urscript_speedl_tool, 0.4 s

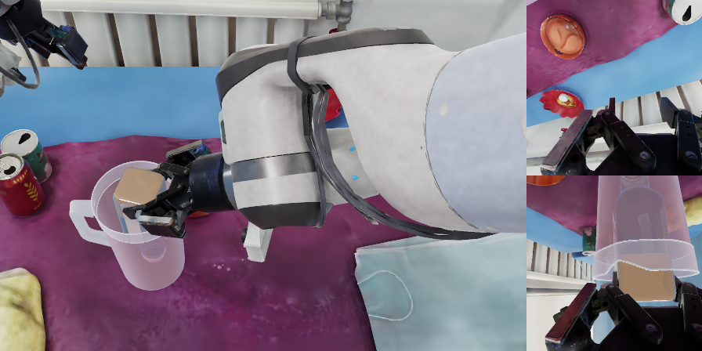R -145 638 422, -84 51 19, -23 -1 -97, 60. L -277 576 627, 23 91 35, -91 8 40, 61. Camera 849, 4 81 58, 100 -4 0

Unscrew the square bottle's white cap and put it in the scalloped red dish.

speedl(in_tool([0.000, 0.001, -0.003, -0.02, 0.00, 0.00]), a=5) # right
rq_move(182) # right
speedl(in_tool([0.000, 0.000, 0.000, 0.00, 0.00, 0.00]), a=5) # left
rq_move(77) # left
